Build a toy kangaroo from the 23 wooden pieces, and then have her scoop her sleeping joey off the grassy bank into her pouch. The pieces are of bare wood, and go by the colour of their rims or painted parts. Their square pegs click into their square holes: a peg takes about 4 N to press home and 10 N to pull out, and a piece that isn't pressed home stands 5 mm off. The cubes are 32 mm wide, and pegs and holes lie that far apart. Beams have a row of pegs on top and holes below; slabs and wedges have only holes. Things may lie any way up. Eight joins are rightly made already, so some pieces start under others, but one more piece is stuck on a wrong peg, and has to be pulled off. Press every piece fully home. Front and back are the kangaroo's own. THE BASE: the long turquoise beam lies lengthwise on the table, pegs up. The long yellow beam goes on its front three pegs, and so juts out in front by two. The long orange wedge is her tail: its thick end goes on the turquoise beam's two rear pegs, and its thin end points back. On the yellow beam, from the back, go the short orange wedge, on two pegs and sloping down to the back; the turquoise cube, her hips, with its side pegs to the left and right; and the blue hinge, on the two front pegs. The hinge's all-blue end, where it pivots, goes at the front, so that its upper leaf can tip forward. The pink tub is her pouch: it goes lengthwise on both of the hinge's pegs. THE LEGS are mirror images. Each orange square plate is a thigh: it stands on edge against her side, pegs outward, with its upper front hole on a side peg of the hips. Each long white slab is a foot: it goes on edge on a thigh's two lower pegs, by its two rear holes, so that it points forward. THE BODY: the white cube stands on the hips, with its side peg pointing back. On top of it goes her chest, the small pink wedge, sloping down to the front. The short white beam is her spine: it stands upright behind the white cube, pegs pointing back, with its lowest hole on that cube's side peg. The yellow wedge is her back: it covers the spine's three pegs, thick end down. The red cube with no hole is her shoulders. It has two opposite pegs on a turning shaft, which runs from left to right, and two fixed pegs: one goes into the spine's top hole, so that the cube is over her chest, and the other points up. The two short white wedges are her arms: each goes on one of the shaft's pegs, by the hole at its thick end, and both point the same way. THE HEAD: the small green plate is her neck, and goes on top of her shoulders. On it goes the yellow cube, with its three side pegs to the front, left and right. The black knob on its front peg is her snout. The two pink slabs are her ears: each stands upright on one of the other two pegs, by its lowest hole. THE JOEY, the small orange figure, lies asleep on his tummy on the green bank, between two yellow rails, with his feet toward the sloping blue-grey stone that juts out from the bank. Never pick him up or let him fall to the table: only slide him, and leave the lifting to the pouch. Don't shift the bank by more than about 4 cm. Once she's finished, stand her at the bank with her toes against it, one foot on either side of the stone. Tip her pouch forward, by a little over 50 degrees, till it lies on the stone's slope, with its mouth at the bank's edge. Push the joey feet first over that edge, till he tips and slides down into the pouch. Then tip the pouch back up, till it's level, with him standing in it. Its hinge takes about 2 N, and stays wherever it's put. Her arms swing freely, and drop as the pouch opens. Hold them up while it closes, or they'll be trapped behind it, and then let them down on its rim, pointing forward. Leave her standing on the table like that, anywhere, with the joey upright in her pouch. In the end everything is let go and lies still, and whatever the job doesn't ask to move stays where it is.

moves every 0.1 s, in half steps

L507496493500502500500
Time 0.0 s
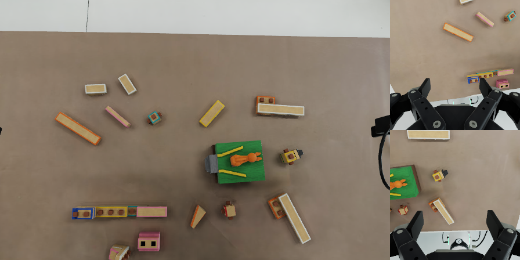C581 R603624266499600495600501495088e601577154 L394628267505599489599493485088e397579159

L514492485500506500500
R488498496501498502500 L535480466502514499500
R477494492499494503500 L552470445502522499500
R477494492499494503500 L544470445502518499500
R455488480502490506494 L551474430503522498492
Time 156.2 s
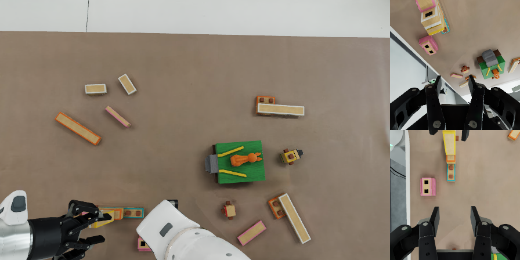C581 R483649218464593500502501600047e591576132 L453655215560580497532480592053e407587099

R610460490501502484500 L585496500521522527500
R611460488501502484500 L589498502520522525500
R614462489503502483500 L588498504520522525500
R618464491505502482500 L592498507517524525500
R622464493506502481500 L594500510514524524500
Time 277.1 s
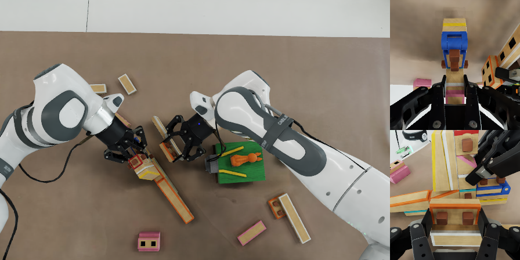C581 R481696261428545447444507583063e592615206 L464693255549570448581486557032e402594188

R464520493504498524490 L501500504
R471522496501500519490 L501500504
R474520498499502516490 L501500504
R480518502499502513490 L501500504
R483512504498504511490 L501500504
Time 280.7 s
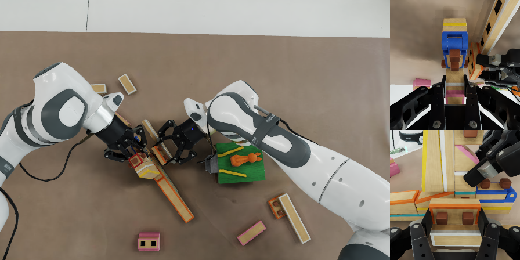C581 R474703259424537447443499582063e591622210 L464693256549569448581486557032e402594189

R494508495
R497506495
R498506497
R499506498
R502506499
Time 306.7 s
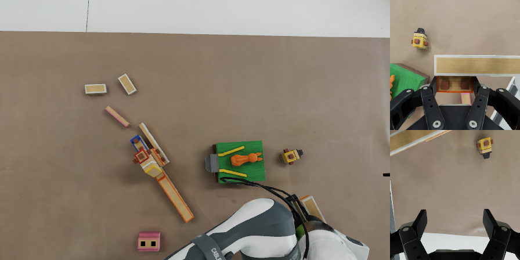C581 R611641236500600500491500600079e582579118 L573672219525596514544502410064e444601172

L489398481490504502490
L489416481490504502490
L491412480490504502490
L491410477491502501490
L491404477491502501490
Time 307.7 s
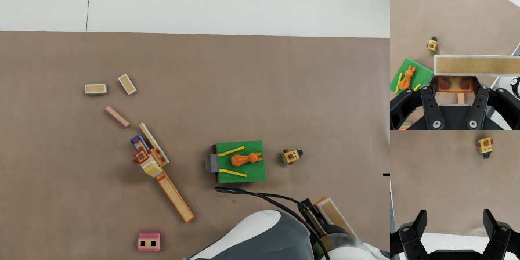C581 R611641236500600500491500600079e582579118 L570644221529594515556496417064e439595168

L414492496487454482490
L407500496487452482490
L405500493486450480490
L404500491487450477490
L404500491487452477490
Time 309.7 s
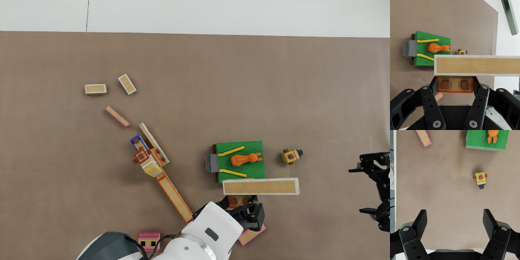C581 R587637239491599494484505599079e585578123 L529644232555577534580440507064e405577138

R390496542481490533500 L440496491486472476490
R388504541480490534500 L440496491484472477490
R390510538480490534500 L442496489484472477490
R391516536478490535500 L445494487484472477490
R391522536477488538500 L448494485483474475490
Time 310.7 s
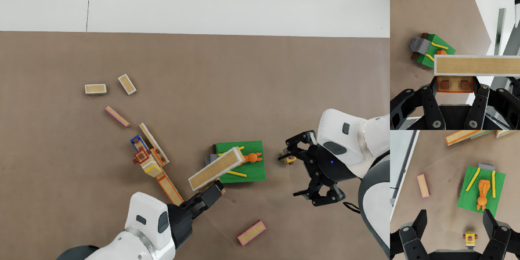C581 R553645245463589474469515594079e593576144 L513644237562567541552426542064e397577130

R389526543481490540500 L453492481483478473490
R390526545484488540500 L455492480483478473490
R390526545484488540500 L455492480482478471490
R390526545485488542500 L455492480481480472490
R390526545485488542500 L455492480482482474490
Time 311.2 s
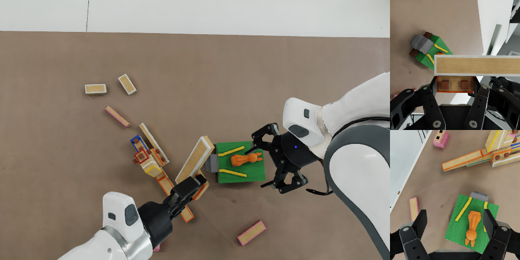C581 R535651249451580465462516591079e595578157 L505643240565562544533425557064e393577129

R392528544485488542500 L453492481483482473490
R392530544486488544500 L455490480483482473490
R393530545486490544500 L456490479485484471490
R397536545486490544500 L456490479484484470490
R402542544487492541500 L457490481484486470490
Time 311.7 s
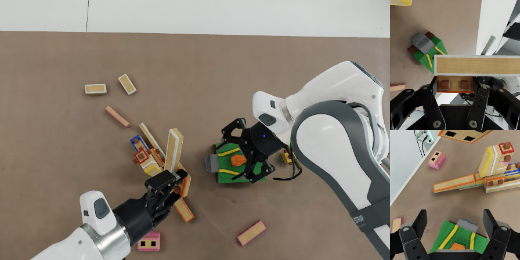C581 R519659252440568457454515588079e597583170 L497643242567556548512428568064e387578129

R408544542487492541500 L459490480482486471490
R412552542487494538500 L462488480482488471490
R416560541489494537500 L462486480484486470490
R421562540489494537500 L462484480484488470490
R421566540489496537500 L464484479483488468490
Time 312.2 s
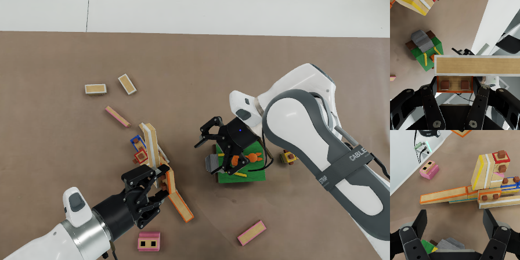C581 R507671255434557451448513585079e597590183 L488644245570552550493436576064e381578130

R421568540489496537500 L464484479483488468490
R422568542491498536500 L464482479484488467490
R422570542491498536500 L465480478484490467490
R422570542489500537500 L467480477483490465490
R422570542489500537500 L470478477483492465490
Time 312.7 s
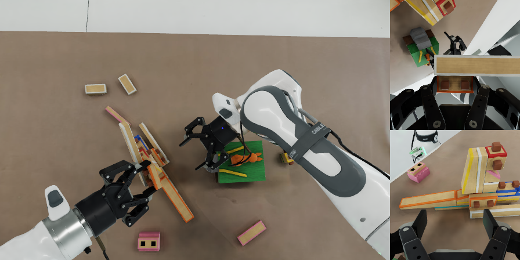C581 R496685257429547447444509583079e595601196 L480644247571547553474448581064e376580129

R424568541489500537500 L471476476483494465490
R428562540491502536500 L476474475486496466490
R434554538491502533500 L478474476487496468490
R443544537493504529500 L485474474489498471490
R453528535493504525500 L492472474493500476490
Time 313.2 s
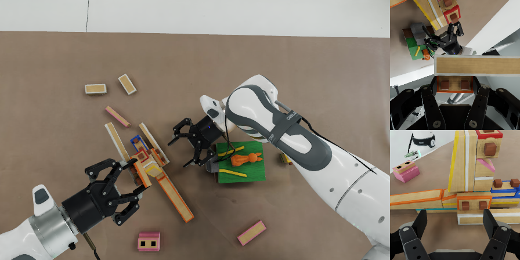C581 R487697258426537444442506581079e593614205 L474645248573542554462460583064e372581128

R460522533493506522500 L491472477493500476490
R463516528495506521500 L491472477492498474490
R465516527495504521500 L490472478492498474490
R467516526495504521500 L490472478493498476490
R468516524494506519500 L491470480495498475490
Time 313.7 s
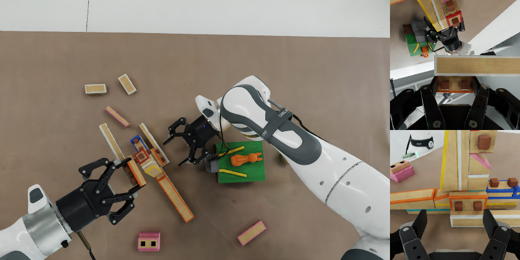C581 R483700259425534443441504581079e591619208 L470645249574540554456467584064e370582127

R468518524494506519500 L492470479495498475490
R470518523494506519500 L492468479496500476490
R473514524495506518500 L495468479498500480490
R475510524495506518500 L500468478499502481490
R478506525497506517500 L503468476500502483490
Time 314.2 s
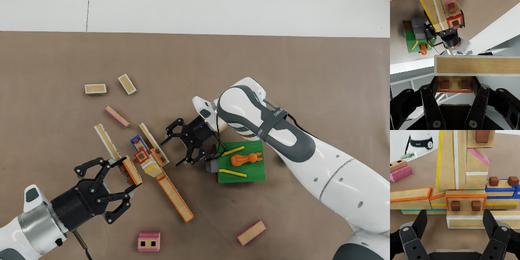C581 R481702259425532443441504580079e591621209 L468645249575538555453472584064e368583126

R483504524496506515500 L506470477501504484490
R483502524496506515500 L506470477501504484490
R484504523496506515500 L506468477501504484490
R486506519495506513500 L502472479502502489490
R492508513497504509500 L500480486503502493490
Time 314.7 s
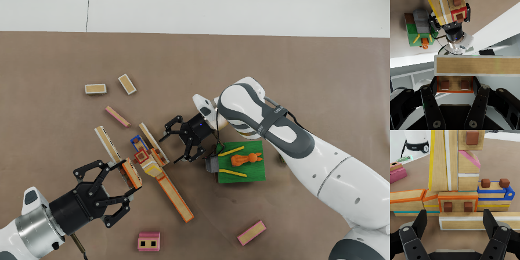C581 R479702262422528444443501582079e590624210 L469642247577534554452475584064e366584125

R496506505496502505500 L500488490
L502496496
R502494499
R502492496 L502506503
R504492495 L503506505
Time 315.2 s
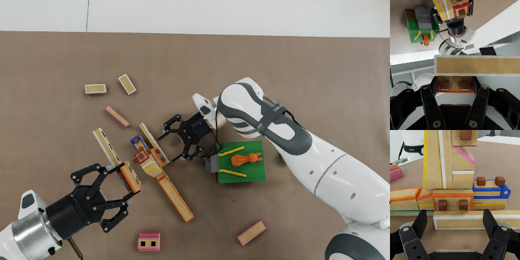C581 R478703263420525445443501582079e590627212 L469640246578532553453475585064e364585123

R505496494 L502506506
R508496494 L502506506
R508498494 L502506506
R507498495 L502506506
R507498495 L502506506
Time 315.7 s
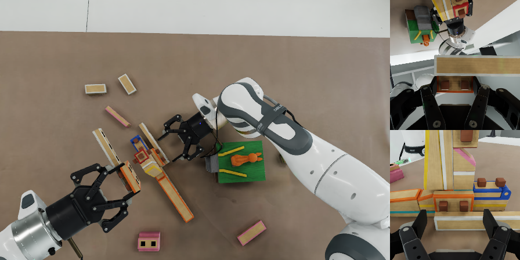C581 R478703263421525445443501582079e590627212 L469640246578532553453475584064e364585123

R505498497 L502506506
R505498497 L502506506
R504500495 L502504506
R504500495 L503502505
R504502495 L502500503
R503502498 L501496504
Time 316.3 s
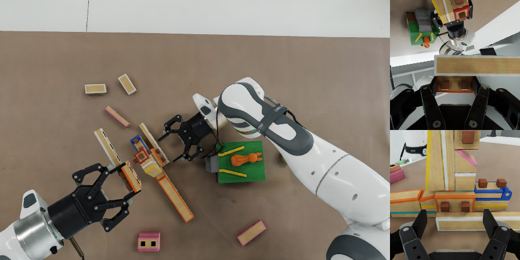C581 R479702262421525444443501582079e591626211 L469642246578533553453475585064e365584123

L501494504
L501494504
R494506499 L482494510491494487490
R488510496 L465496512480490475490
R488508496 L453510516476486468490
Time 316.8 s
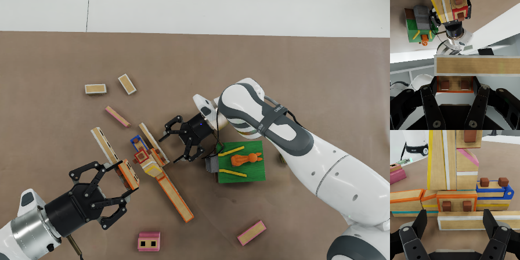C581 R479702262421526444443502582079e591625211 L466641248578531555449481584064e365584123

R487508499 L448522512473486465490
R488506501 L460552501479492470490
R488504504 L474578491485496479490
R488504504 L485578486491498487490
R488504504 L494590487494500495490
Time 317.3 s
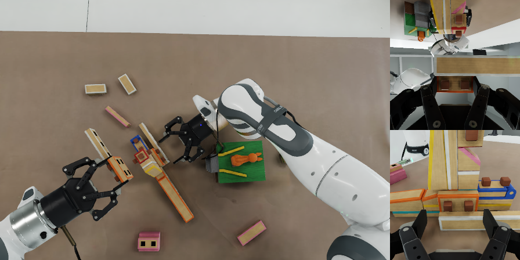C581 R479703261421526444443502582079e591625211 L460650250579525557442497581064e366584124

R488504504 L498594490
R489504505 L500604490
R492502506 L499584491
R496502505 L500588493
R499500506 L502590492
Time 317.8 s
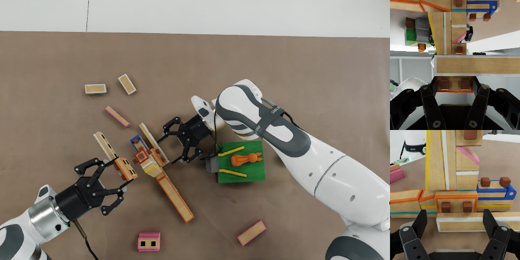C581 R478703261421527444443502582079e590625211 L460665251579525557442498581064e373580131

R499500506 L500600490
R499500506 L499584488
R499500506 L499588488
L501590487
L500600486
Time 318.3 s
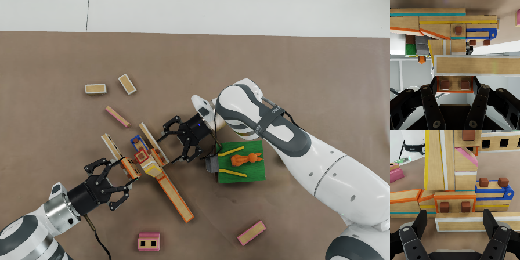C581 R478703262421527445443502582079e590626211 L460679251579525557442498581064e383578141

L500582486
L500580486
L501572487
L501564487
L501560487
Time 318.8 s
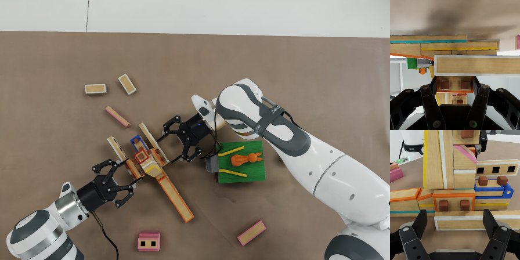C581 R478704262421526445443502582079e590626211 L460692251579525556442498582064e393578152

L501544487
R499496496 L502536489
R499496496 L503528493
R501498497 L504524495
L504524495
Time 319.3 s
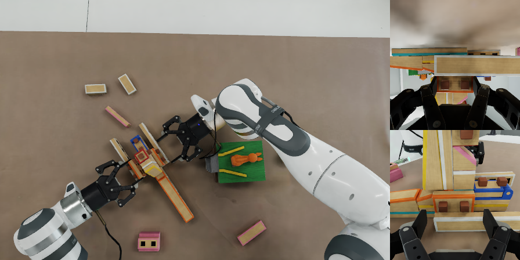C581 R477703262421526445443502582079e590626211 L460698250579525556442498582064e399579157

L504522495
L508522497
L510520498
L512516496
L514514495
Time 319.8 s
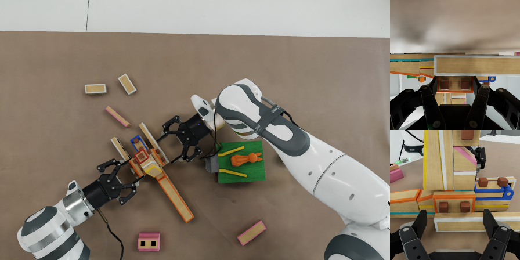C581 R477703262421526445443502582079e590626211 L460701252578525557442498581064e403580160

L514510493
L515508490
L514506488
L513506486
L511506488
L511506488
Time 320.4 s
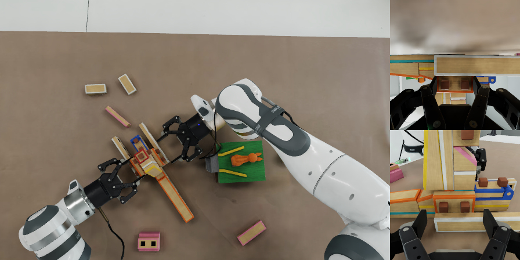C581 R477703262421526445443502582079e590626211 L460701252578525557442498581064e404580161

L511506488
L509504489
L506502491
L503500493
L498500497
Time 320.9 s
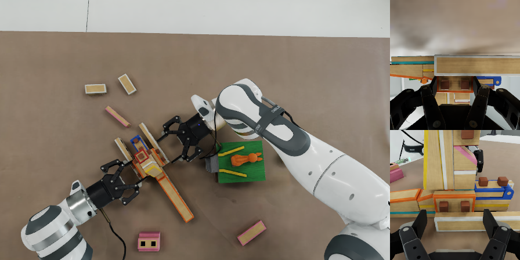C581 R477703262421526445443502582079e590626211 L462702251579525555443498582064e404580161

L496498498
L496498498
L496498498
L498498497
hold
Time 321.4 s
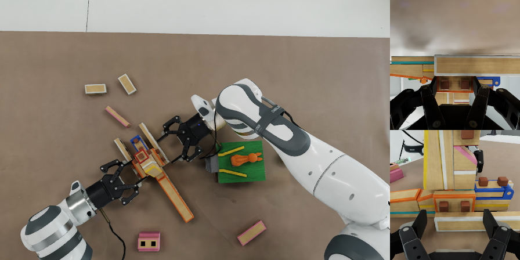C581 R477703262421526444443502582079e590626211 L462702251579526556443499582064e404580161

hold
hold
L500496500
L500496500
L500496500
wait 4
R497496495
R492494491
R484494487
R476496483
R479498483
R477502484
R477504484
R479506488
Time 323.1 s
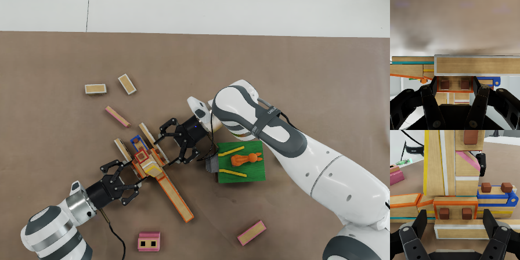C581 R475703259422525443441501581079e589626211 L462702251579525556443499582064e404580161

R478508486
R476512487
R479512490
R480512492
R481510494
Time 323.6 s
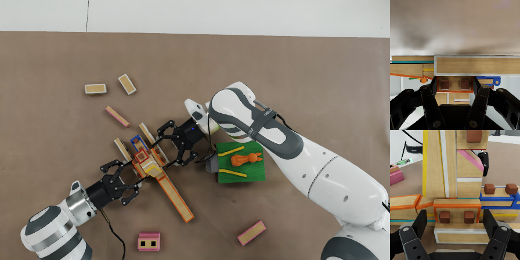C581 R473704258422526443441502581079e588626211 L462702251579525556443499582064e404580161

R482508495
R485508496
R486506497
R486506497
R489504498
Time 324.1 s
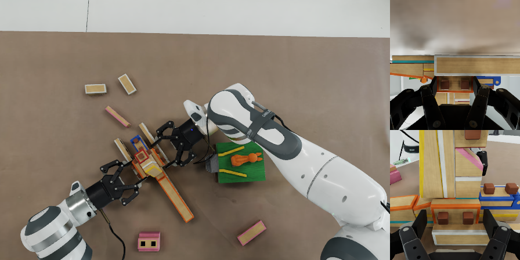C581 R472705258421526444442502582079e588626211 L462702250579525556443499582064e404580161

R493502497
hold
hold
hold
R501498502501500502460
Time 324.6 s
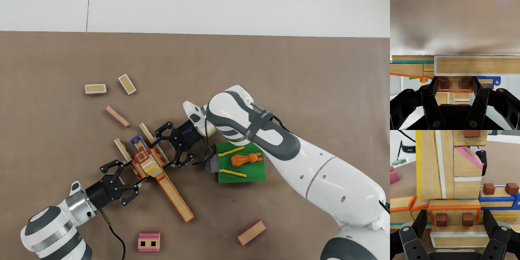C581 R471705257421526445443502582079e587626211 L462702250579525556443499582064e404580161

R503498501501498502460
R503498501501498502460
R503498501500500500460
R503498501500500500460
R503498501500500500460
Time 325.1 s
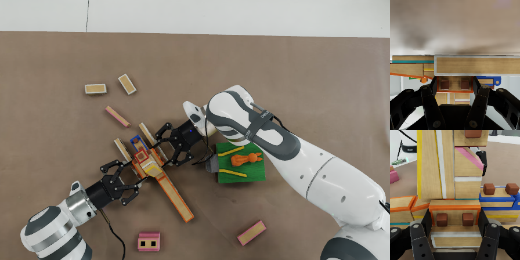C581 R471705257421526445443501582064e588626211 L462702250579525556443499582064e404580161

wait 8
R503498501498500504490 L500498500498500501490
R504496502496500508490 L500498500498500504490
R504494502492500510490 L503494501495500506490
R503494501490498514490 L507490503493500507490
R499494498492498513490 L511488502493502507490
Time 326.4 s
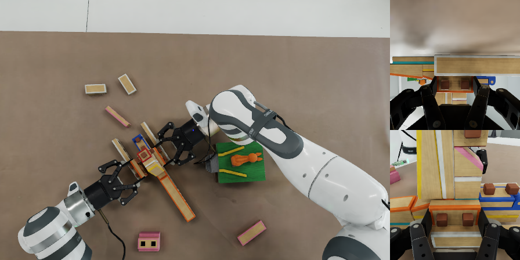C581 R473705258420524445443501582064e589626211 L460702251577529556441499581064e402579159

R494494499492498510490 L516488501493504507490
R490494500494498509490 L516492501495504506490
R487494499494498509490 L515498504495504503490
R487494499494498509490 L515500504
R487496502495500506490 L513504505
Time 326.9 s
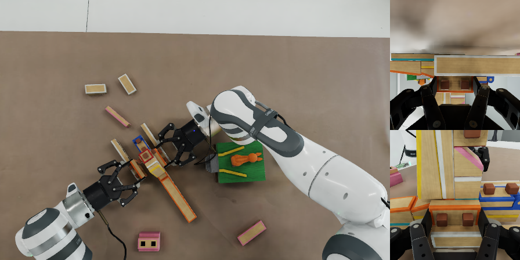C581 R473705257420521444442501582064e589628212 L461700250576531556441499581064e399579156

R490496507496500505490 L513504505498506501490
R493496507 L512504504
R497496507 L509508503
R499498503 L504510502
L501512502
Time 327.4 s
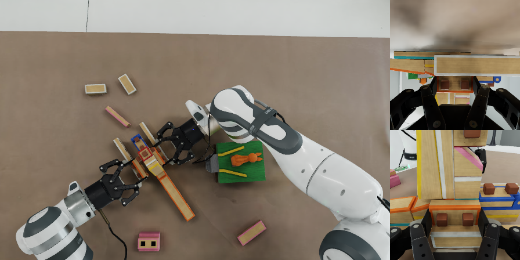C581 R472704258419518444443500582064e589630213 L463699251578531555442499582064e399579156

L499512503
L499512503
L499512503
L499508503
hold
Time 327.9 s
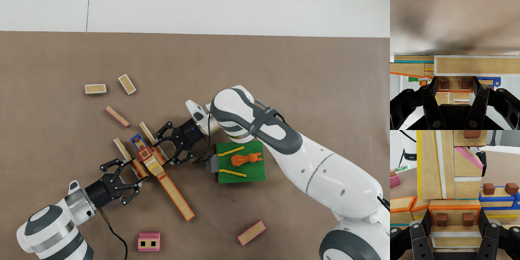C581 R472704258419518444443500582064e589630213 L462701251577533554443499582064e401579157

hold
L502496499
L502494499
L502496499
L501496497
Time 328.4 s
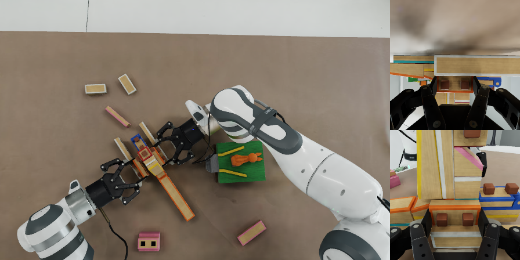C581 R472704258419518444443500582064e589630213 L463701251578532554443499582064e401579158

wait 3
L500500500500498500490
L500502500502496499490
L501502502
hold
L501504502
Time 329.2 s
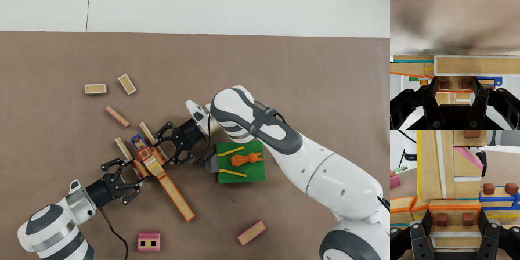C581 R472704258419518443443501582064e589630213 L463700251578532554443499582064e401579158

L499504503
L499504503
L498504504
L498504504
L498504504
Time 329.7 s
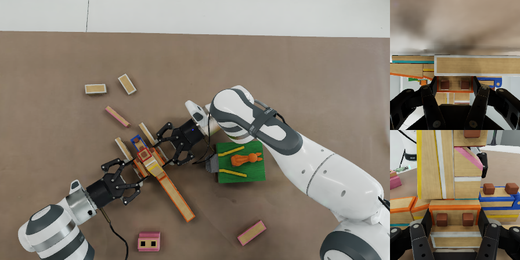C581 R472704257420518443442501582064e589630213 L463700251578532554443500582064e401579158

L498504501
hold
hold
hold
L501498497
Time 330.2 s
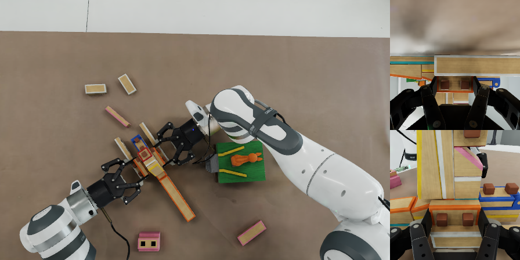C581 R472704258420518443443501582064e589630213 L463701252577532556442499581064e402579158

L503498498
L504498499
L504498499
L506498501
L504498502
L508498504
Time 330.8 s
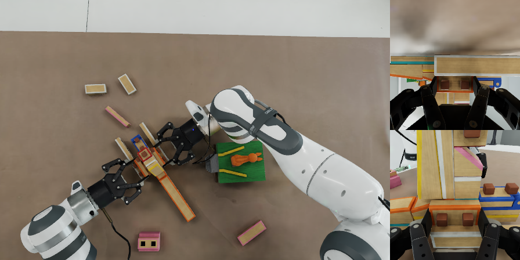C581 R472704258420518443443501582064e589630213 L464701252577531556442499581064e402579158

L509498506
L510498508
L511500512
L510500510
L508500512
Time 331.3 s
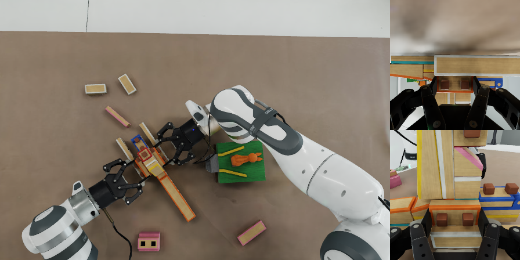C581 R472704258420519443442501582064e589629212 L464701251577531556441499581064e403579158

L508498512
L508498512
L508498512
L508498512
L508498512
L505498511
L503498508
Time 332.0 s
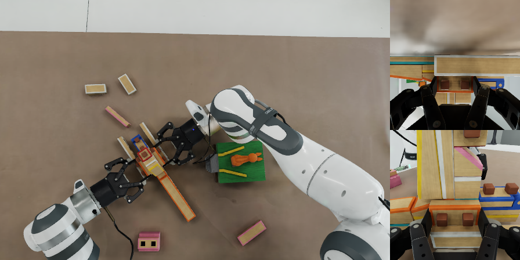C581 R472704258420519443443501582064e589629212 L465701252577531556442498581064e404580159

L501498504
L499496503
L499496503
L499496503
L499496503
L498496501
L498496501
L498496501
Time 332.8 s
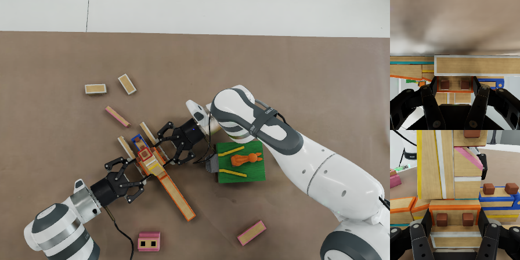C581 R472704258420519444443501582064e589629212 L465701253577532556442499581064e404580159

L498496501
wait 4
R494498495 L502496503
R490498492 L506496505
R484498487498498501490 L513496508
R480498482 L518496512502502499490
R479498480 L521496512
R476498480498496501490 L524496513
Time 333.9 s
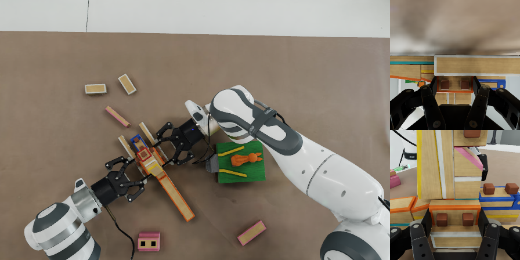C581 R472704258420519444443501582064e589629212 L466701253577532555442499581064e404580159

R476498480 L524496513500502500490
R478498479 L524496513498502504490
R475498478 L524496513502498499490
R476498475501496497490 L524496510505494494490
R475498474502496496490 L522496507510496486490
R472498473504496495490 L520496508515500480490
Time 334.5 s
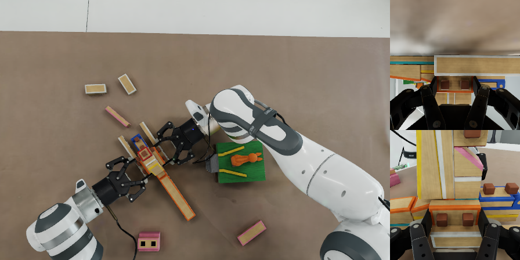C581 R472704258420520444443501582064e589629212 L466702253576532557440499580064e405580159

R471498472504496492490 L517496507515506480490
R469500473506496491490 L515498507514512481490
R468500471504496492490 L515498504509512489490
R471500469504496495490 L516496501505514497490
R473500468502496496490 L517494500501510502490
